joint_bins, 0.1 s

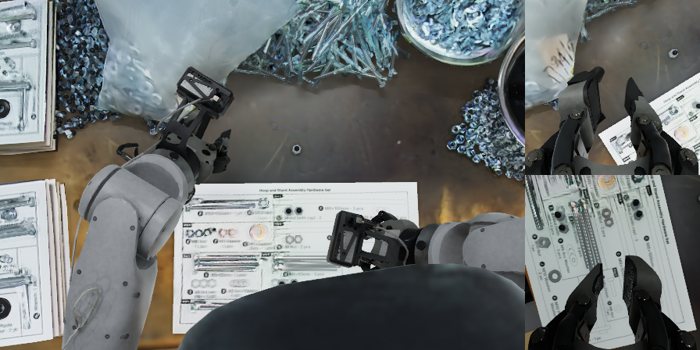R joints 11 -36 -62 -123 -28 13 2, 250 -109 76, 23 61 -76, 94 -35 -1, 20. L joints 82 -85 -71 -107 81 -18 -61, 429 65 116, 53 -40 -74, -61 -79 -1, 20. Camera 190 25 1047, 18 -2 -98, -12 -99 0

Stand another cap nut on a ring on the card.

136 132 125 128 129 121 133 40 126 127 132 134 131 127 130 41
